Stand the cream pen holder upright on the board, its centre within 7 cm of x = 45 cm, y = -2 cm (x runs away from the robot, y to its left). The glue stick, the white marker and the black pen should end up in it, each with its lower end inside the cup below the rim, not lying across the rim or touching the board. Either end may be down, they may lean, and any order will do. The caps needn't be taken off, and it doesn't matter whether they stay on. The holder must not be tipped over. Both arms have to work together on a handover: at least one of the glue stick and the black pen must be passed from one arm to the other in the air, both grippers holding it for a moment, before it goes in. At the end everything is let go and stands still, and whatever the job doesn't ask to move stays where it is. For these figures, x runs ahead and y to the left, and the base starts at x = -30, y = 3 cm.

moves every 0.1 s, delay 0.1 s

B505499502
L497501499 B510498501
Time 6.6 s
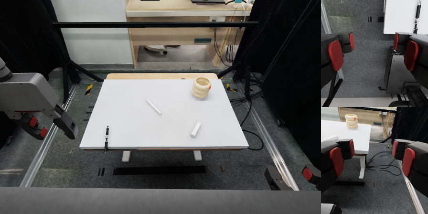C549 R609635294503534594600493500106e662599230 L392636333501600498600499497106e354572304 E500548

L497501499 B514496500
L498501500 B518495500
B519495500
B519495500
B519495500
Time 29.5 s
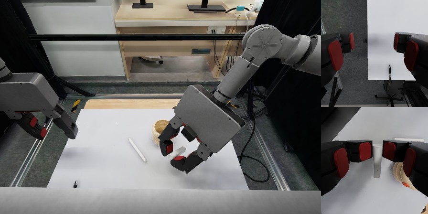C549 R513639309458588480442491581003e623544309 L397639334501600498600499497106e359574305 E500548

R484469535489513519498
R484471535488513519498
R484478535488513520498
R484483535488512520498
R485491534488512520498
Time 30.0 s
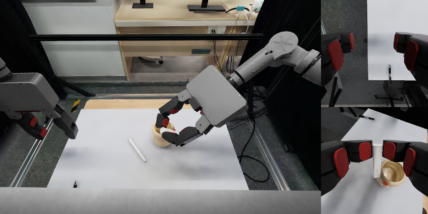C549 R504625327426563478465492593003e635561306 L397639334501600498600499497106e359574305 E500548

R485496532489512519498
R487500527490510516498
R490502522491509514498
R495501512495505508498
R498500503
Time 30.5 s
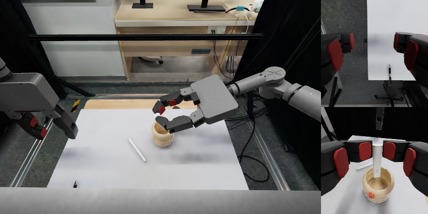C549 R498624341408535485484502599003e636580302 L397639334501600498600499497106e359574305 E500548

hold
hold
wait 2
R499502501
R498504502501500500498
R500510502
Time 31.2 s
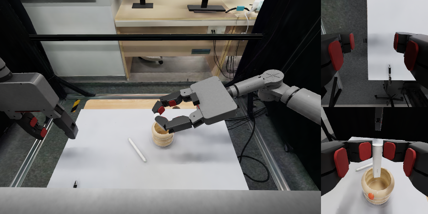C549 R498624342407534485485502599003e636582301 L397639334501600498600499497106e359574305 E500548

R502515502502499500498
R505521501
R506523501
R507523501
R506521501
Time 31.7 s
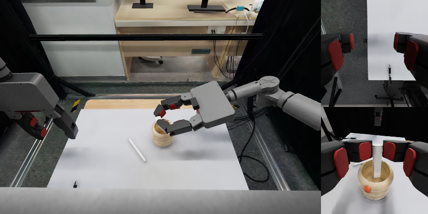C549 R499633343407534485484500599003e634585301 L397639334501600498600499497106e359574305 E500548

R504516500
R503511500
R502507500
R501504500
hold
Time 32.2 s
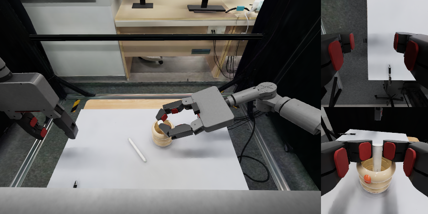C549 R501639344407534485484500599003e632588300 L397639334501600498600499497106e359574305 E500548

hold
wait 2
R502498500500500500514 L510502501498498499500
R505497501500500500514 L521505502497495497500
R507496502500500500534 L531507503496493496500e507491507
R507495501500500500519 L536508503495492497500e510488509
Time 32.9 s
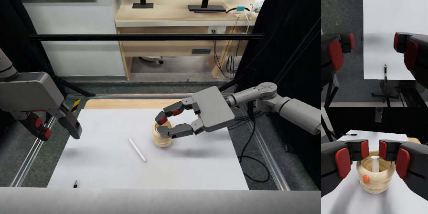C549 R502638343407534485484500599029e633588300 L402640335503600495600497502106e362575307 E500548

R510492502500501500526 L540508504494492497500
R512490502500501500525 L543508503493491497500
R517488503499500500532 L545508503493490497500
R521487504499500500529 L546508503494490497500
R525485505500500500516 L547508503494490497500
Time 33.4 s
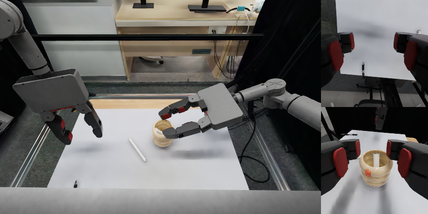C549 R509635344407534485484500599084e637585299 L424645336511598484598493519106e373572313 E500548

R528483506500500500505 L547509503493490497500
R530482506500500500511 L546509503493490498500
R530482505500500500512 L546508502494490498500
R529483505500500500509 L545508502494490498500
R528484506500500500515 L544508502494490499500e535504504
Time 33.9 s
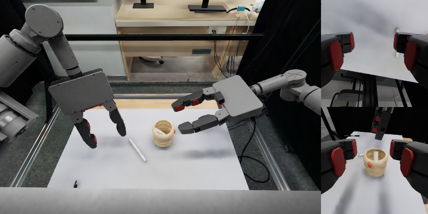C549 R524626347407534485484500599101e641580299 L448649336519595475592492538106e389573317 E500548

R525486504 L541508501494490499500e534504502
R521488503 L538508501494490499500
R511493502 L532508501495491499500
R503498501 L525507502495491500500
L517506501495493500500
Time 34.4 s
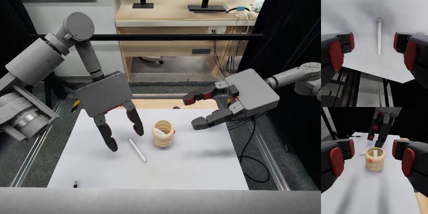C549 R534621349407534485484501599106e643576299 L467654337524592469584496554106e404572318 E500548

L512505501496494501500
L506503501498497501500
L502501500
hold
hold
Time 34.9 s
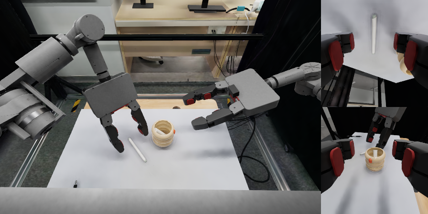C549 R534621349407534485484501599106e643576299 L471655337526591466580500560106e409570318 E500548

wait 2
L498504501
L497507501500499499500
L496511501
L495515500
L497512500
L498508500
L499504500
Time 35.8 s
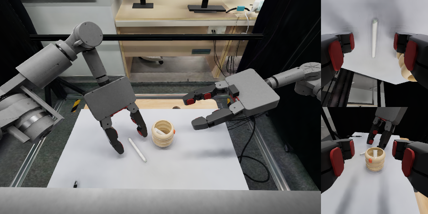C549 R534621349407534485484501599106e643576299 L470660338527590467579499561106e407573318 E500548

hold
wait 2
L500501500
L500501501
L500502500
hold
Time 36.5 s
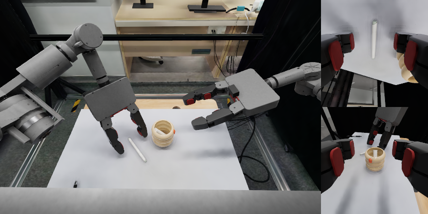C549 R534621349407534485484501599106e643576299 L470661338527590467579498561106e406574317 E500548

L500502500
L500502500
hold
L500502500
L500502500
L500502500
hold
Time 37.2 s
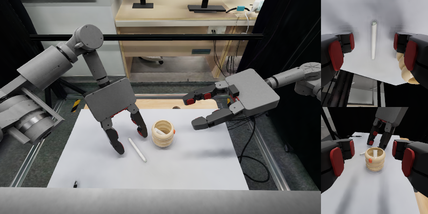C549 R534621349407534485484501599106e643576299 L470662338527590467579498561106e406574317 E500548

L500502500
L500502500
L500502500
L500502500
L500502500
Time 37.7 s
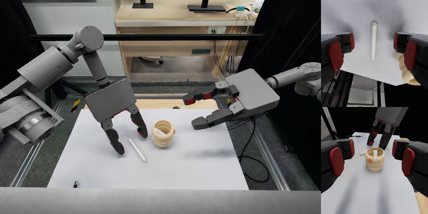C549 R534621349407534485484501599106e643576299 L470662338527590467579498561106e406575317 E500548

L500502500
L500502500
L500502500
L500502501
L500500500
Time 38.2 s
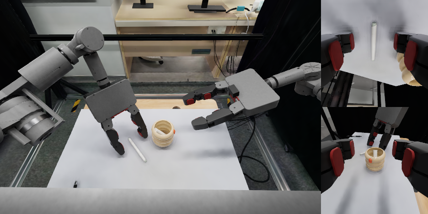C549 R534621349407534485484501599106e643576299 L470663338528590467580498560106e406575317 E500548

L500500500
hold
hold
L500500500500500500479
L500500500500500500479
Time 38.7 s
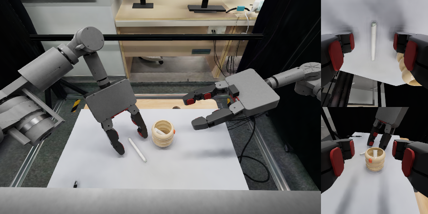C549 R534621349407534485484501599106e643576299 L470663338528590467580498560086e406575317 E500548

L500501500500500500494
L500502500500500500476
L500502500500500500496
L500502500500500500481
L500502500500500500490
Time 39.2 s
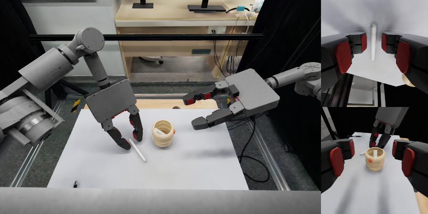C549 R534621349407534485484501599106e643576299 L470664338528590467579498561044e407575317 E500548

hold
L500502500500500500482
L500503500500500500493
L500503500500500500512
L500503500500500500491
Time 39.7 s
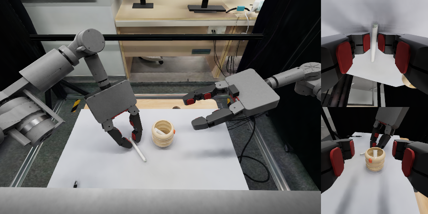C549 R534621349407534485484501599106e643576299 L470665338528590467579498561019e407576317 E500548

L500503499500500500496
L500503500500500500495
L500503500
L500503500500500500506
L498502500
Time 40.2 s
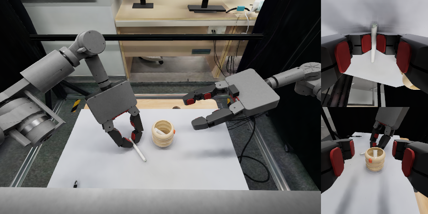C549 R534621349407534485484501599106e643576299 L471666338528590467580498561003e407576317 E500548

L494511497499500502490
L498505498
L496505499
L499503500
L500502500
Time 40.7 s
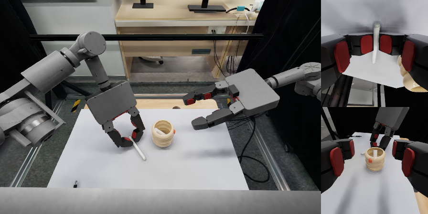C549 R534621349407534485484501599106e643576299 L470667338527590467579498561002e407576317 E500548

L500502500
hold
L500502500
L499502500
hold
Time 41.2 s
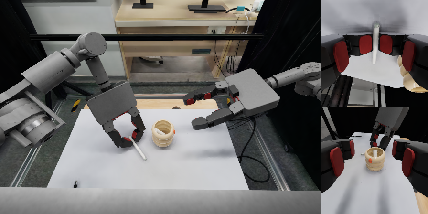C549 R534621349407534485484501599106e643576299 L470667338527590467580498560002e407577317 E500548

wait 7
L500496500
L500492500
L504486502503506497498
L508481503507512493498
L511477504510517490498
L511475503511520490498
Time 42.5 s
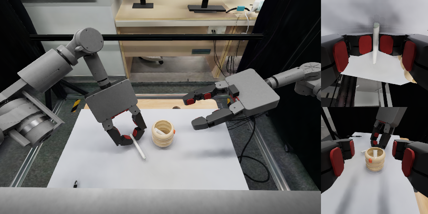C549 R534621349407534485484501599106e643576299 L472662339529591470586489550002e405577317 E500548

L513473503513522489498
L515472504514523488498
L516472504515523488498
L517472503516523488498
L519472503517523487498
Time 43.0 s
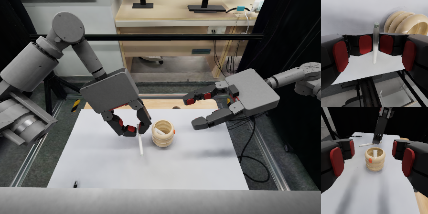C549 R534621349407534485484501599106e643576299 L479648341537590480593463507002e400577317 E500548

L520472502518523487498
L520472502518522487498e496511496
L520473502518522488498e498511496
L521474501519522488498
L521474501520522488498
